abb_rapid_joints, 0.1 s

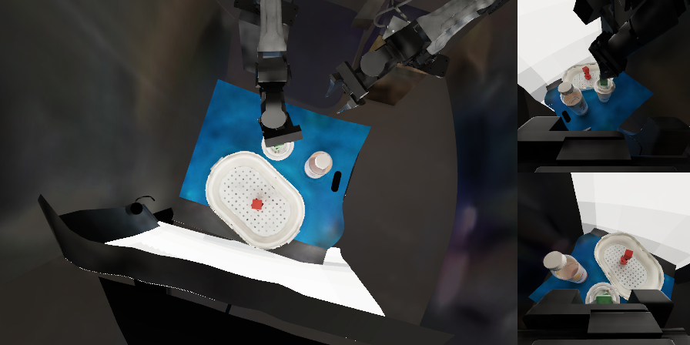R joints 21 103 95 -40 -8 -9, 424 -69 177, 56 37 -74, 55 -84 0, 24. L joints -37 67 59 -26 0 0, 281 43 203, 67 -49 -55, -59 -81 0, 50. Camera 660 -36 1505, -10 -4 -99, -34 94 0
T_ROB_R: MoveAbsJ [21.1,103.4,95.3,-40.2,-8.1,-9.1], vmax, fine, tool0;
T_ROB_R: g_MoveTo 24.4;
T_ROB_L: MoveAbsJ [-36.9,67.5,59.5,-25.5,-0.5,0.0], vmax, fine, tool0;
T_ROB_L: g_MoveTo 50.5;

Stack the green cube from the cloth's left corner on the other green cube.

T_ROB_R: MoveAbsJ [21.1,103.4,95.3,-40.2,-8.1,-9.0], vmax, fine, tool0;
T_ROB_R: g_MoveTo 10.6;
T_ROB_L: g_MoveTo 50.3;
